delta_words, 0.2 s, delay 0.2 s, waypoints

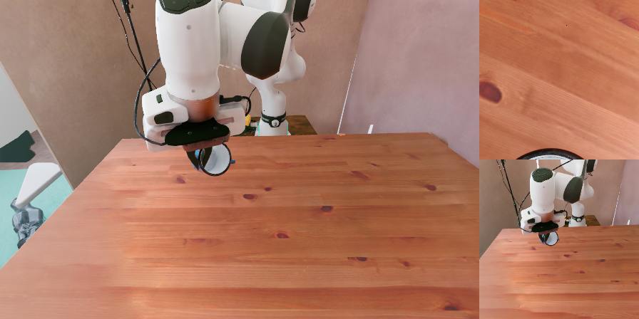R -108 305 440, -13 95 29, -92 -1 -39, 9. Camera 413, -2 55 83, 100 4 0

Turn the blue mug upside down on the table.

R left 42 down 10 away 40 tipaway 10 cw 1 tipleft 8 close 9
